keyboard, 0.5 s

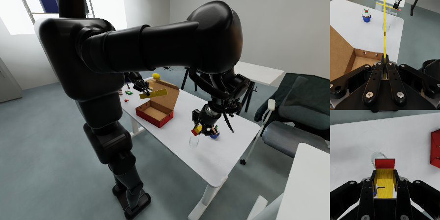R 167 446 465, -11 93 34, -55 -34 76, 33. L -100 394 727, 63 56 -54, -54 -18 -82, 4. Camera 602, 1 58 82, 100 -1 0

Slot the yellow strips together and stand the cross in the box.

R> a60 r69 w78 i7 q2 j8 x33 L> x4
